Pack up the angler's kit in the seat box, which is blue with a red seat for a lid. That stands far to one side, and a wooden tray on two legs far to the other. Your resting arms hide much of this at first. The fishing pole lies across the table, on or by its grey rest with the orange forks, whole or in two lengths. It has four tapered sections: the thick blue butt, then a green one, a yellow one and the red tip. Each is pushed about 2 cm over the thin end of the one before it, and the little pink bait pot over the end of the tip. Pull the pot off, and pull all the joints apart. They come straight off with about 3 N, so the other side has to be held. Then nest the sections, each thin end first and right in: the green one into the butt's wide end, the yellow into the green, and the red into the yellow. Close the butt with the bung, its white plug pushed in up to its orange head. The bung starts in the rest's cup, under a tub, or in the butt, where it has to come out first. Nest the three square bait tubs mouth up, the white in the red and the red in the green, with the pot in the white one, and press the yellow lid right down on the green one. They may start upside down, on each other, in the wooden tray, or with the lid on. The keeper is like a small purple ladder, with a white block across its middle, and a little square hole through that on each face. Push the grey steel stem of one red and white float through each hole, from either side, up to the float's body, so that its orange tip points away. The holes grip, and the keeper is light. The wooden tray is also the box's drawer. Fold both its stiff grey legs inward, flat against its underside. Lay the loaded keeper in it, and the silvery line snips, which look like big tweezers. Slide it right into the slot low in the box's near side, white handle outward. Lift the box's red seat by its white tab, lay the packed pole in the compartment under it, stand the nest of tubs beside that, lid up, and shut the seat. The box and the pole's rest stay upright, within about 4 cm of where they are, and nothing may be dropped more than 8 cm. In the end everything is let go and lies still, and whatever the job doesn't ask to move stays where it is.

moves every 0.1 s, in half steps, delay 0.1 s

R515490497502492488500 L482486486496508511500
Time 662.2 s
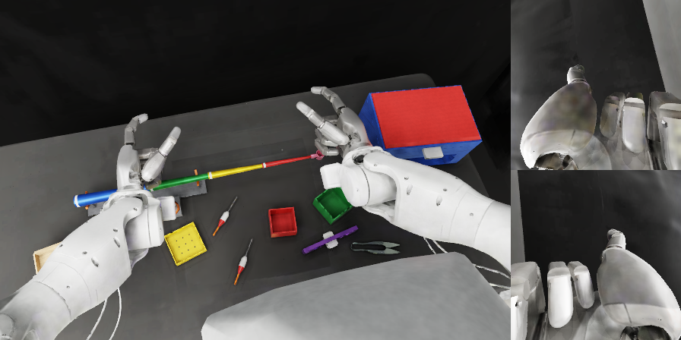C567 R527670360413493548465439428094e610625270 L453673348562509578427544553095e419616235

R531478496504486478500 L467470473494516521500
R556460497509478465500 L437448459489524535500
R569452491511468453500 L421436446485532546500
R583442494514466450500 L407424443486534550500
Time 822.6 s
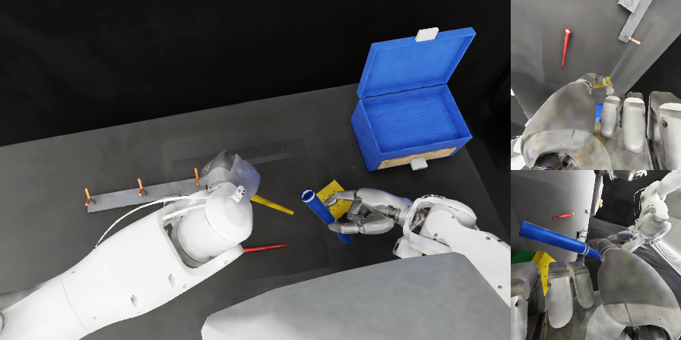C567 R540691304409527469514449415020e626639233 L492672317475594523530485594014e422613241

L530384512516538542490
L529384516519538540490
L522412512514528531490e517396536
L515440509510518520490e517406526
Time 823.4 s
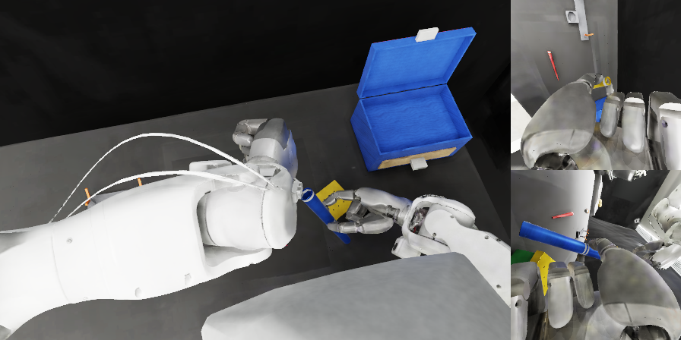C567 R539691304409527469514449415020e625639233 L500643320456575549565490575014e427587253

hold
L513504517499496494490
L526510534501492486490
L530516524500494488490
L528518514500496492490e523500517
L522518502e520494514
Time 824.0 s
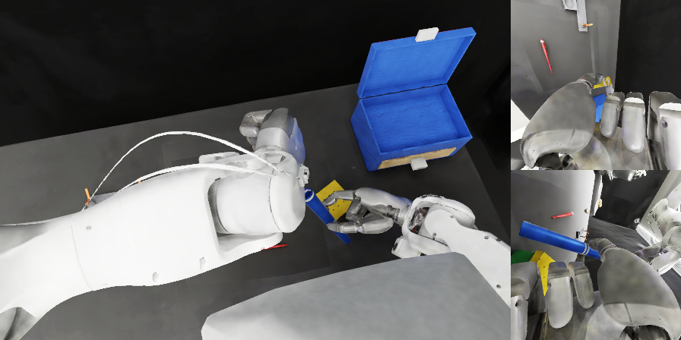C567 R539691304409527469514449415020e625639233 L505646325460579546560485579014e431590255

L517516495
L518524489
L521528488
L525534485
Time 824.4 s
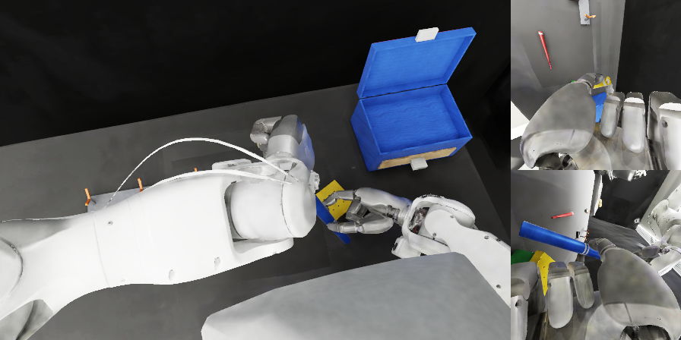C567 R539691304409527469514449415020e625639233 L508650324460579547560484578014e434591257

L528536483
L535544478
L539550477
L541554476
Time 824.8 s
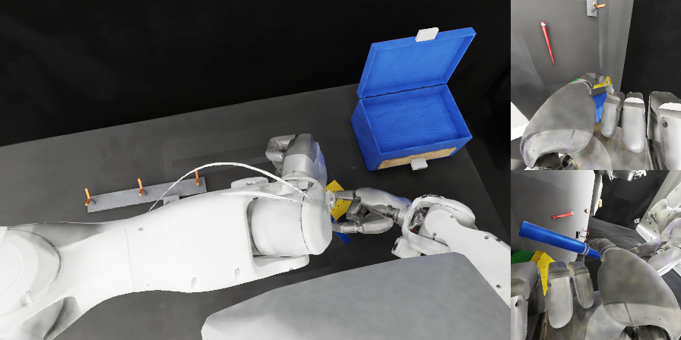C567 R539691304409527469514449415020e625639233 L515658320460579547560484579014e439597259

L542554474
L537546477
L530538481
L516520491e511528494
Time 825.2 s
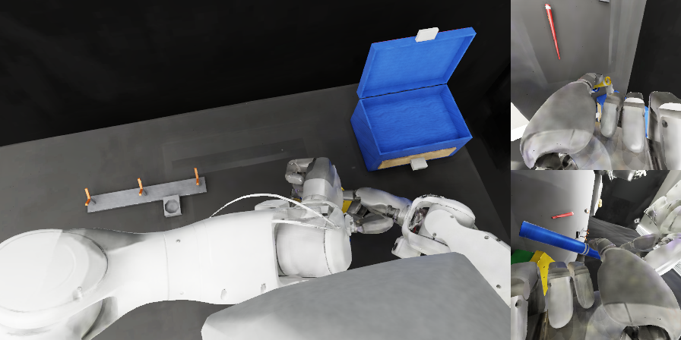C567 R539691304409527469514449415020e625639233 L523669315460579547560484579014e445605260

L505506497e501516494
hold
hold
hold
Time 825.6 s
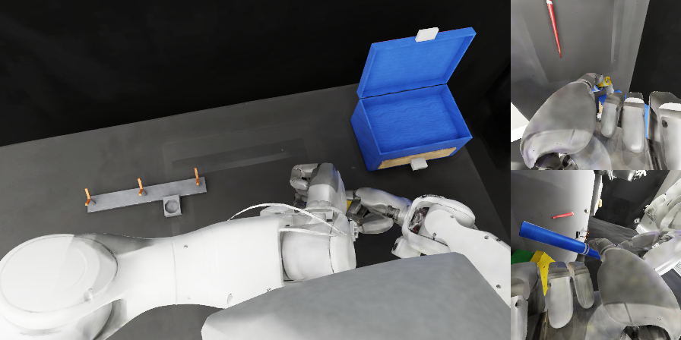C567 R539691304409527469514449415020e625639233 L524670314460579547560484578014e447608260

L500500500500500500521
L500500500500500500521
L500500500500500500514
hold
hold
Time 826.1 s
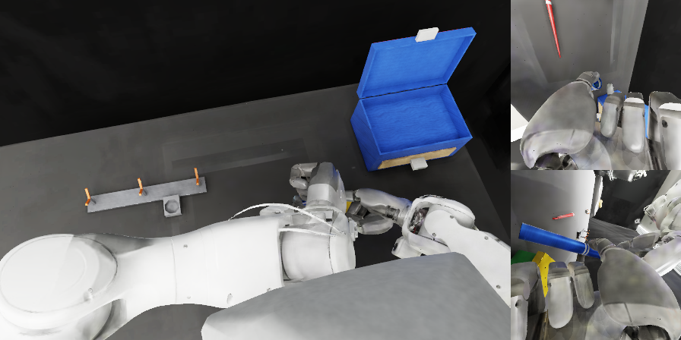C567 R539691304409527468514449415020e625639233 L524670315460578547560484578029e446608260

hold
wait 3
L493490503
L486480507
L484478511
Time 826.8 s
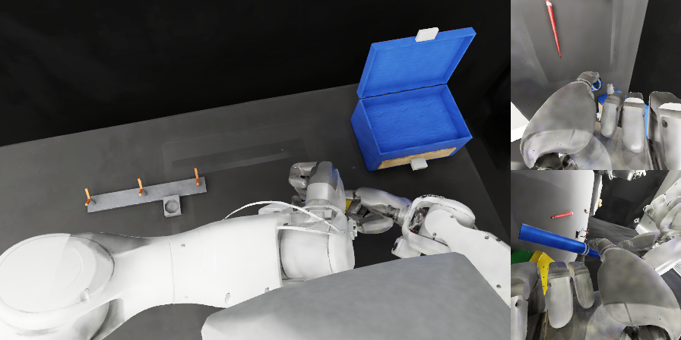C567 R539691305409526469514449415020e625639233 L523669315460579547560484578029e446607260

R501504496 L484476511
R516498503503498494490 L491486506
R533494509506498489490 L495494505
R559486520512496480490 L487514493498492489500
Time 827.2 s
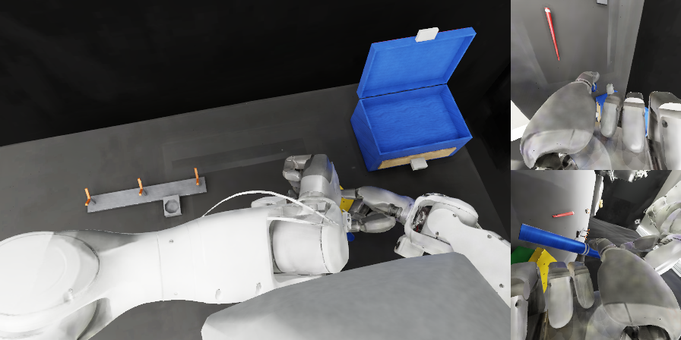C567 R541690305410529469514450414020e627637234 L521666316460579547560484578029e443605259

R579482526518494473490 L474530485494484478500
R584480529520494473490 L455556471487472465500
R584480527520494473490 L441572460483464454500e434592412
R561484520514494480490 L434582454479462451500e436598388
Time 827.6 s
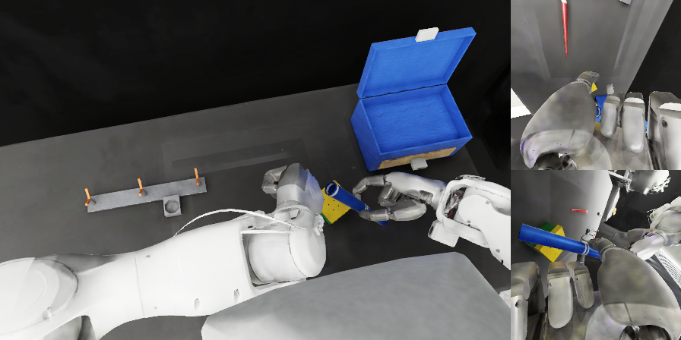C567 R557686311418549470509460409020e634628235 L514674311472589535543479588029e435614251

R542490514509496487490 L432588452477460449500
R521496506505498493490e511478506 L432586454479458449500
R506498501e505486505 L430586452479460449500
L432582454481460451500e467530400
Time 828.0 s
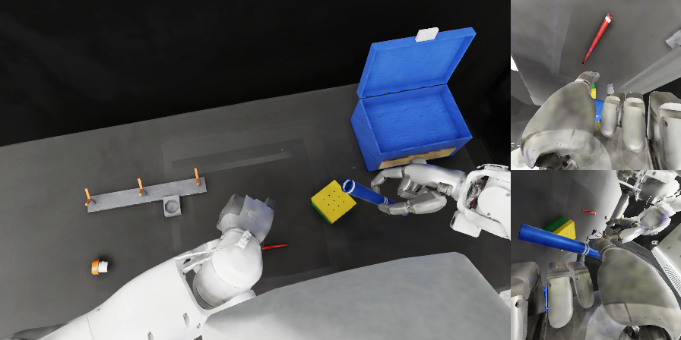C567 R565684313423557472508465407020e637622236 L501692301503599516507484598029e423628229

L435578457481462453500e479526408
L452562462485472464500
L466542475490482478500
L484520489496490489500
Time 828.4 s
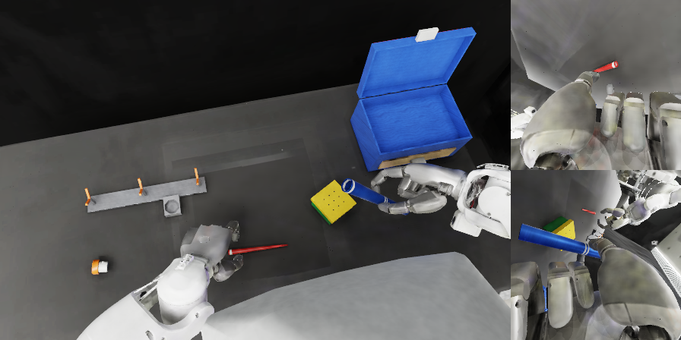C567 R565684313423557472508465407020e637621236 L490706293531595508481498598029e419632213

L494504497
hold
L498500502
L496500501
L496500501
hold
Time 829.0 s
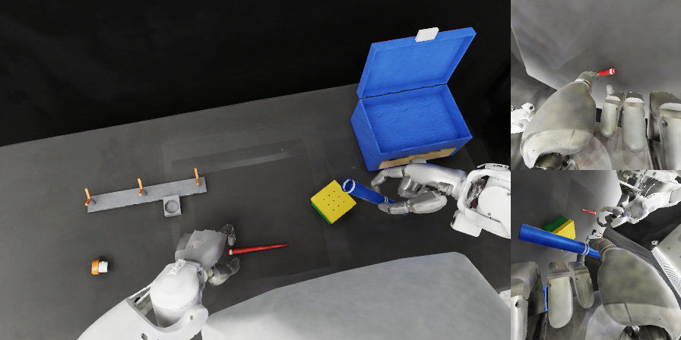C567 R565684313423558472508465407020e637621236 L488708292533594508478500598029e418632211

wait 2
L501512506500508500493
L500526510500514500493
L502528509500514500491
L505524507500512500495
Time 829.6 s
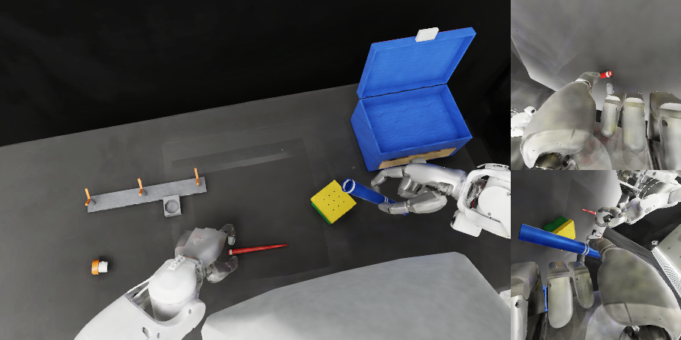C567 R565684313423558472508465407020e637621236 L488711294534594506484500599023e419632213

L503520505500508500500
L502516502
L502510500500500500494
L502504498500500500494
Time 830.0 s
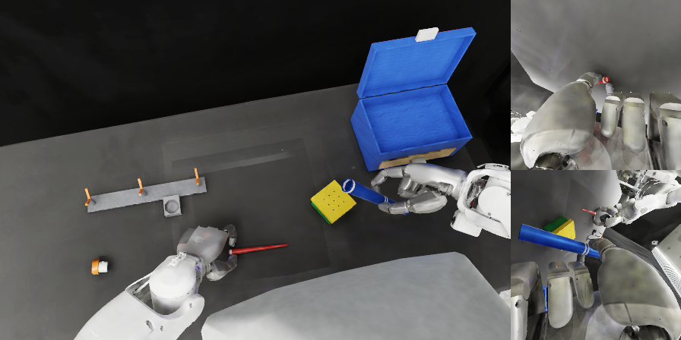C567 R565684313423558472508465407020e637621236 L488715295534594504488500599016e421633215

L500504498500500500495
hold
L500502500500500500491
L500500500500500500493
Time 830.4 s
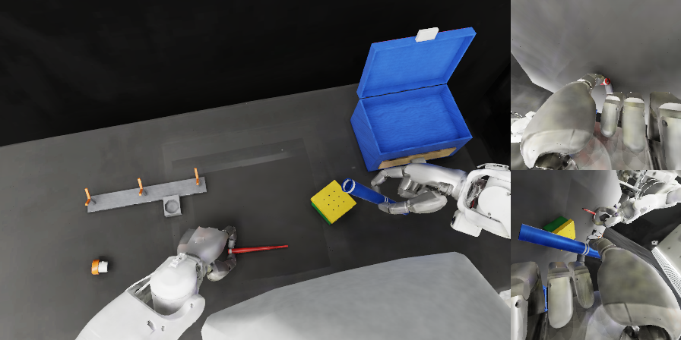C567 R565684313423558472508465407020e637621236 L488716294534594505488500599009e421634215

L502500498500500500494
L500502498500500500494
L500502500500500500494
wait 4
R485506495495502505490 L500476500
R467510490492504511490 L502454500
R443516479486504520490 L503426515506512513494
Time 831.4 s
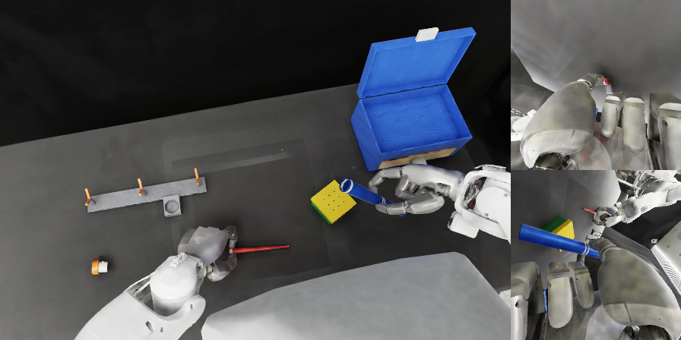C567 R563684313421555471508463407020e636623236 L489712294534594504488500599009e420632215

R422522472481506525490 L509406526511524527494
R418524470481506525490 L511394537517528536494
R420522472480506527490 L514390542519532540494
R437516479486506520490 L518384544521534541494
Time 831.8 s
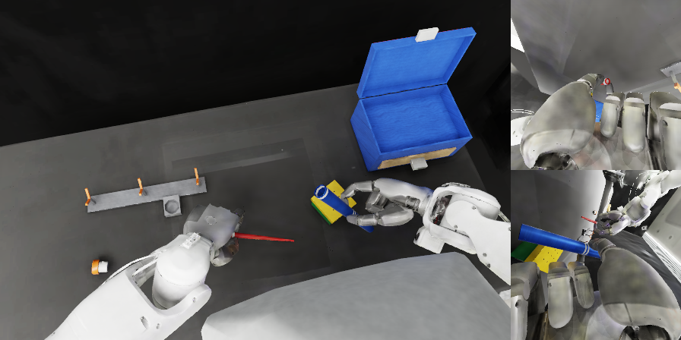C567 R545689306411533469512451413020e630633235 L491689301510599510511489599009e417624222

R456510485491504513490 L520384545521536541494
R479506492495502507490e493506505 L518384544519536540494
R494502497e501496506 L518384544519534540494
L519388540519534540494
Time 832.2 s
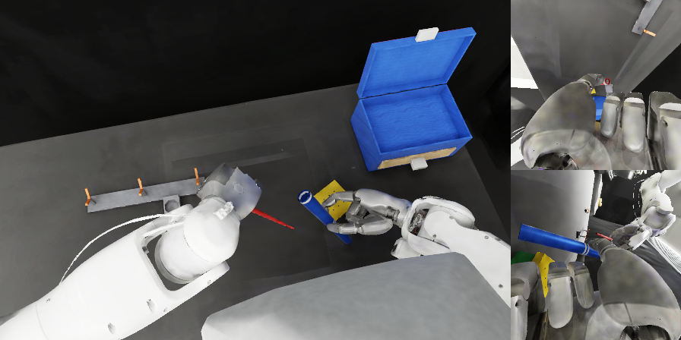C567 R539691304409527469513448415020e627637235 L495668309487597522538484591009e417614233

L519390540519532538494
L514418531515524527494e512402551
L510442520511518518494e509408538
L504466513506508509494
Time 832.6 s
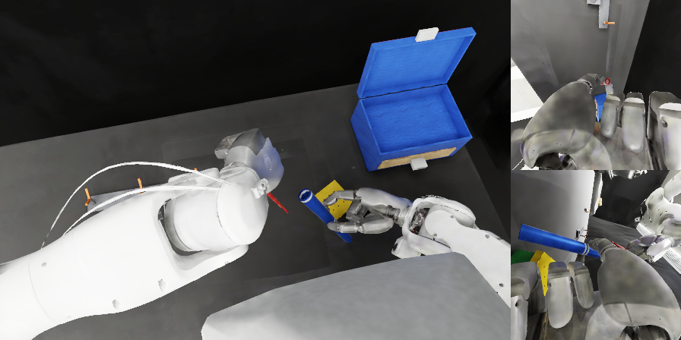C567 R539691304409527470513448415020e627637235 L498649316471588537560486579009e420599245

L503490505
hold
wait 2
L513502515499498496494
L527504530499498494494
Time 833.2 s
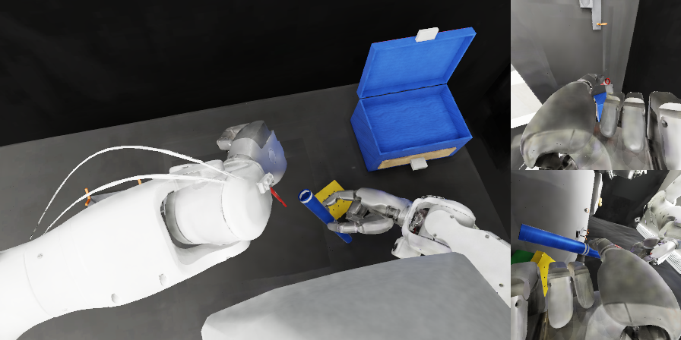C567 R539691304409527469513448415020e627637235 L499646318470587539561486578009e422594248

L533508529500498492494
L532510525500498492494e528490524
L525514509e519486518
L519514498
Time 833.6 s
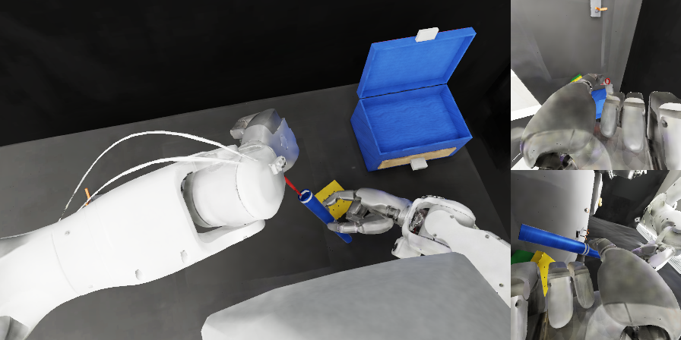C567 R539691304409527469513448415020e627637235 L505648323474588539559483579009e426595252

L518522491
L520524490
L523526488
L525530487e518508512
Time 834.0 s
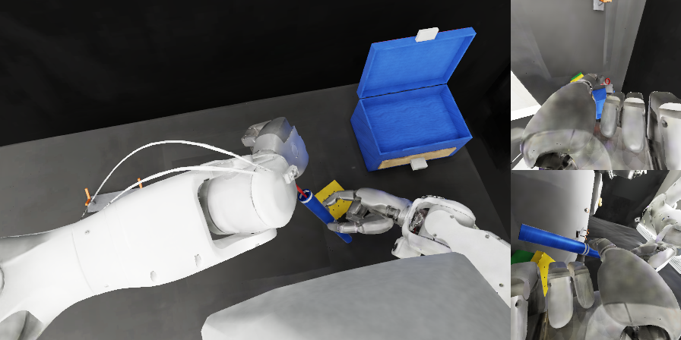C567 R539691304409527469513448415020e627637235 L509653321474589539559483579009e429597253

L532540482e524516513
L539546479
L541550478
L543550478
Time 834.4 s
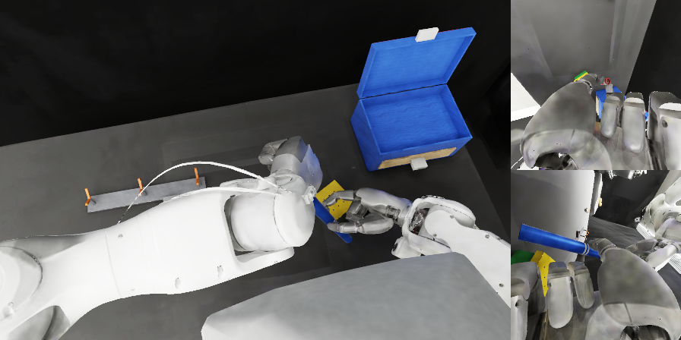C567 R539691304409527469513448415020e627637235 L516662317474588539559483579009e434601255

L536544481
L532538482
L518518491
L505504497
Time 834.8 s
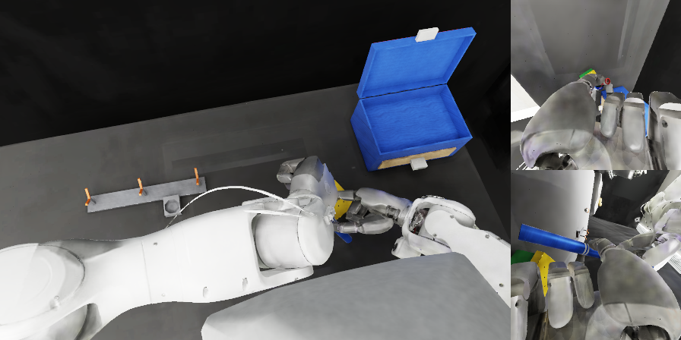C567 R539691304409527469513448415020e627637235 L523671313474589538559483579009e440608257

hold
hold
L500500500500500500521
L500500500500500500521
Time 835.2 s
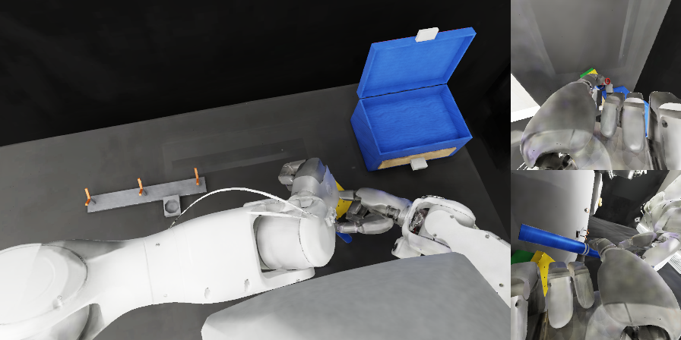C567 R539691304409527469513448415020e627637235 L523671313474589538559483579011e440608257

L500500500500500500514
hold
hold
hold
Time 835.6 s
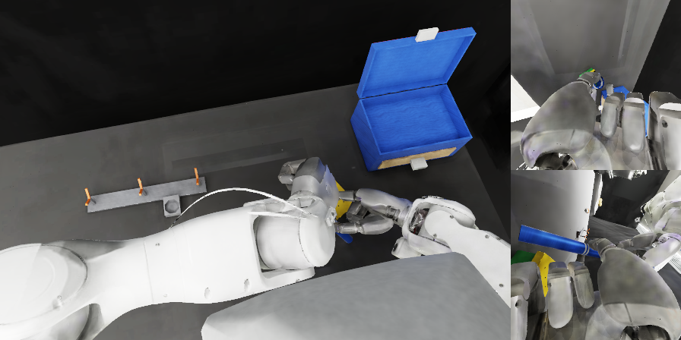C567 R539691304409527469513448415020e627637235 L523670314474588539559483579024e440608257

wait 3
L485486505
L469472512
L434488503497492493500
L407516486494486487500
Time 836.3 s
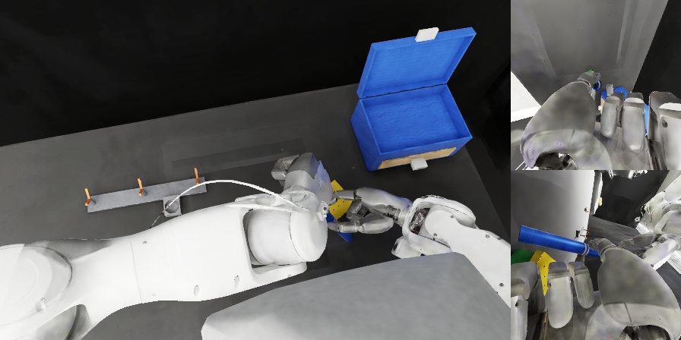C567 R539691305408526470513449415020e627637235 L518668314475589537558484579024e435606255

R514498503503498494490 L390532478493484486506
R527494507506496491490 L389536476491484486506
R531492510508496489490 L387538476491484486506
R529492510508498491490 L385538473491484486500
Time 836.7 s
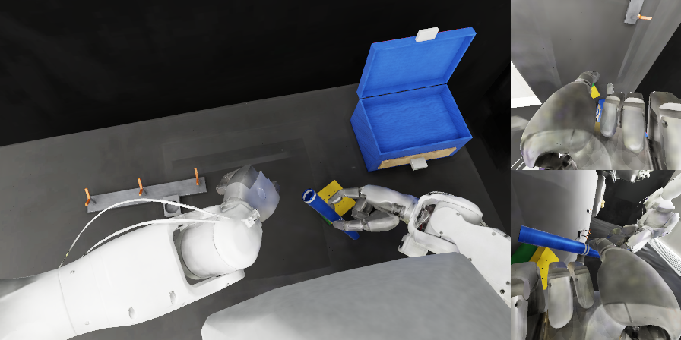C567 R543690305410531469513450414020e628635235 L497675309482594528548484586030e419605241

R517496507503500494490 L387536474491484486500
R506500503 L387538474491484486500
L385538471491482486506
L385538471490482488506
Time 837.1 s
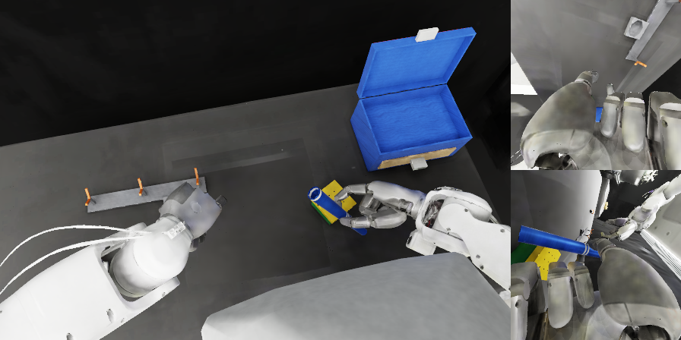C567 R546689307411535469512452413020e630633236 L473683302491598518536486592033e408603226

L385538471490484488505
L387538472493484486500
L385538471491484486505
L388538470491484486500
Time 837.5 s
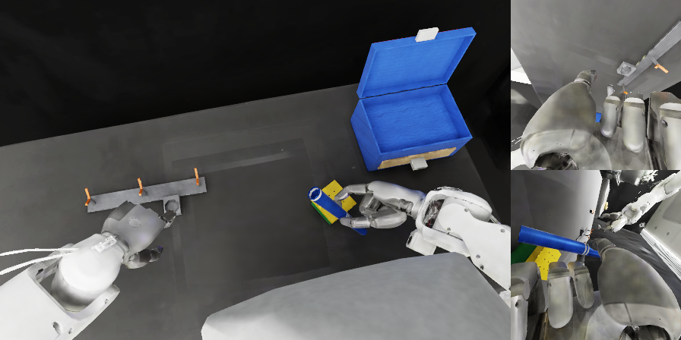C567 R546689307411535469511452413020e630633236 L449691296500599510523490597039e402600213

L390538470491484486505
L390538470491486486500
L401534474492488488500
L413532477492488490500
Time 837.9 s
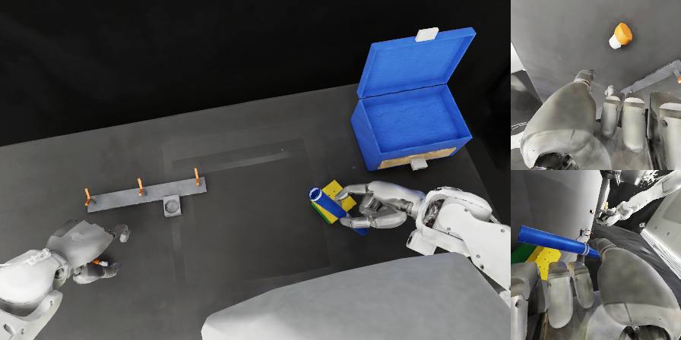C567 R546689307411535469511452413020e630633236 L426699289511599503512496599044e401600208

L429526480494490491500
L440522484495492493500
L469510494496496497500
L492502500
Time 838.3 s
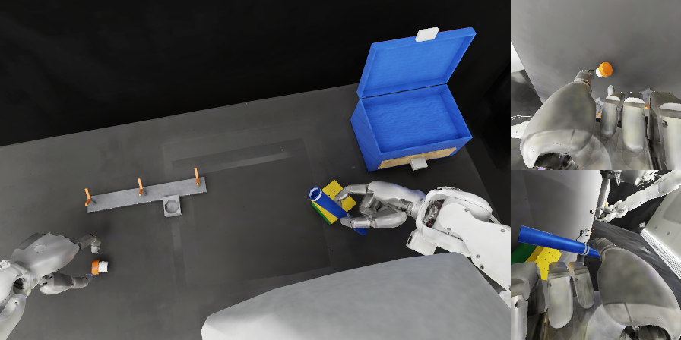C567 R546689307411535469511452413020e630633236 L412705285517598499505500600044e402602208

hold
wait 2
L498514502502498500500
L500528500502496500500
L502534498
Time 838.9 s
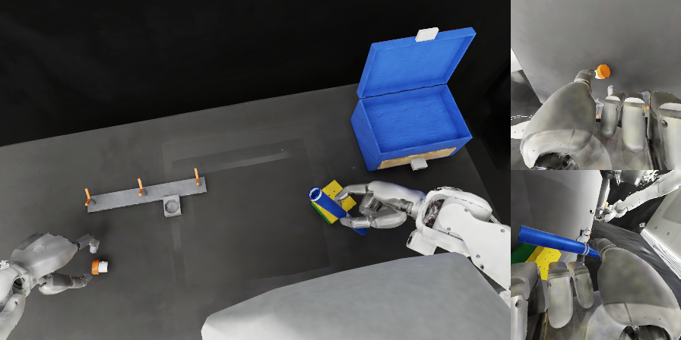C567 R546689307411535469511452413020e630633236 L411707285517599500504499600044e402603209

L502532498500496500500
L502524498
L502518498
L502510500500502500460
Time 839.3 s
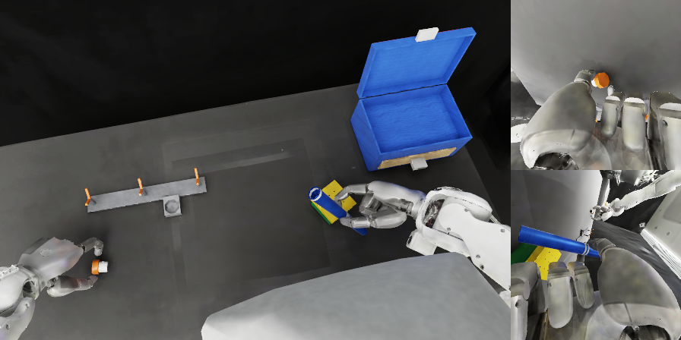C567 R546689307411535469511452413020e630633236 L411712285517599500501499600044e404606211

L500504500500502500460
L500500500500500500476
L500500498500500500476
L498500498500500500476
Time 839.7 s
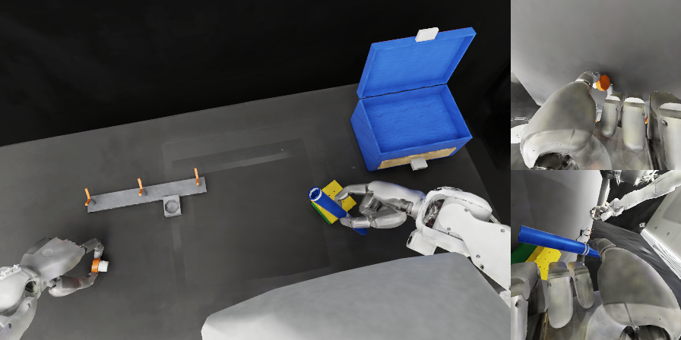C567 R546689307411535469511452413020e630633236 L412713285517598500502499600027e404607211

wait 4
R481504492494498497490 L502476500
R462508484487496491490 L506452501
R432512474478492488490 L538444516515510497490
R412516469471490482490 L575444525528522493490
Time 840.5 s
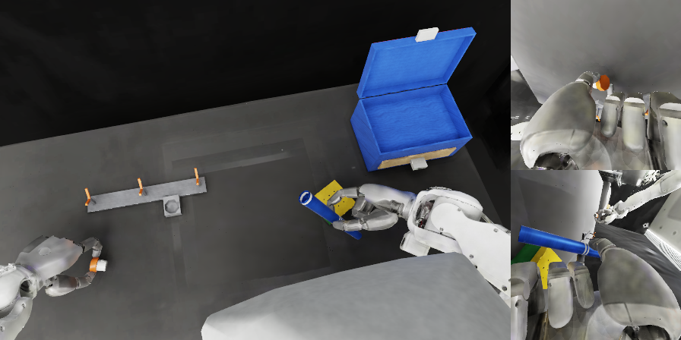C567 R540691304414537464511445417020e627635237 L414707286518598502504497600027e402603209

R401514464467490481490 L596448529533528490490
R395514463465490479490 L603450535535530489490
R391514462465490479490 L608454533535530489490
R393514463467490481490e424516565 L610454534534530490490
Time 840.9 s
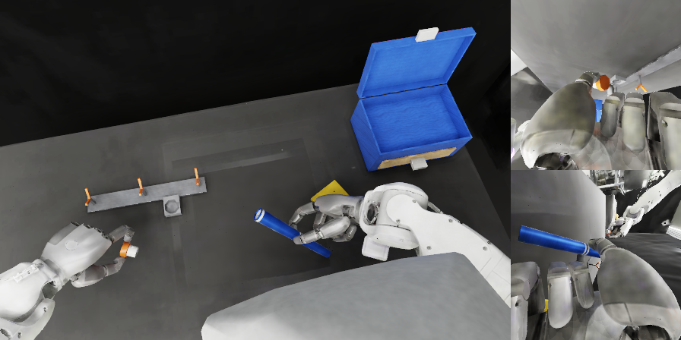C567 R520695296424540449505424435020e616642245 L435696292528594521523472593027e402602208

R399514464469490482490e444464611 L606454533533528490490
R407512474471490480490 L604456533533528490490
R435506489481494484490 L579468524524522492490
R450500494487496491490 L556476517518514493490
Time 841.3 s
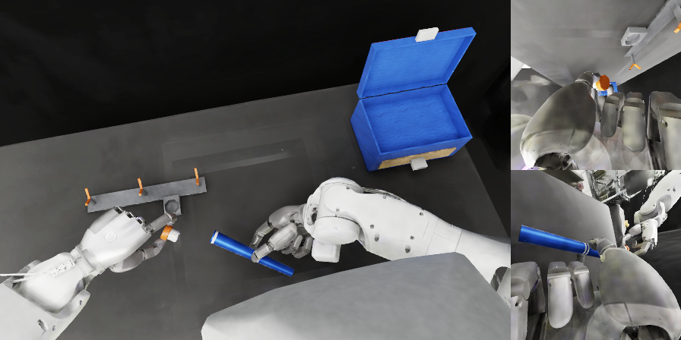C567 R499700288434536434497411455020e602637264 L457686298540584536539449577027e404605213

R474500497493498496490 L527486509509508496490
R492496500e491488515 L507496504
Re501492506
hold
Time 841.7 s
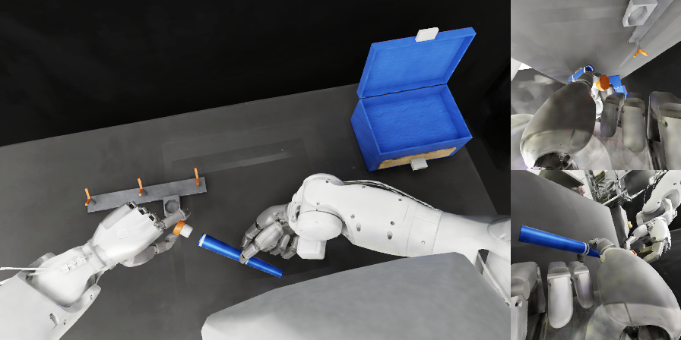C567 R495700287436534432495409459020e596633271 L462684300544581538541444572027e405607215

hold
hold
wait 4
L502512498504492509490
L502524498509484516490
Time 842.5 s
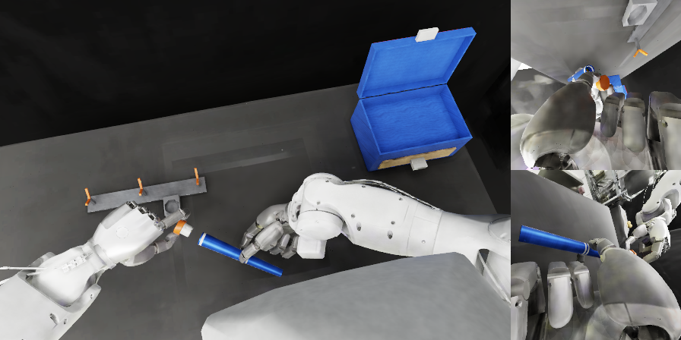C567 R495699287436534432495409459020e596633271 L462684300543581539541444572027e405607215

L503534494511480518490
L503536494512480521490
L507530495509484516490
L509522496508488512490
